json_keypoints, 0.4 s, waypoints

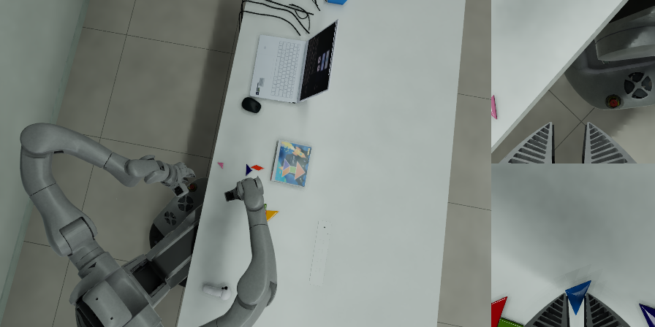R 502 3 45, -1 1 -100, 41 91 1, 15. L 349 219 84, 18 -14 -97, -97 15 -20, 30. Camera 456 -37 1477, 9 10 -99, 76 -65 0
{"right": {"points": [502.9, 2.4, 165.3, 494.8, -12.7, 45.2, 509.2, 19.6, 45.4]}, "left": {"points": [327.5, 235.2, 201.5, 324.4, 222.8, 79.5, 373.2, 215.2, 89.4]}}

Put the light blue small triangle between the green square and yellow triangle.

{"right": {"points": [541.4, -96.6, 160.3, 528.6, -104.5, 40.3, 554.8, -88.2, 40.4]}, "left": {"points": [328.2, 235.3, 200.7, 324.6, 223.0, 78.7, 374.4, 215.3, 88.8]}}
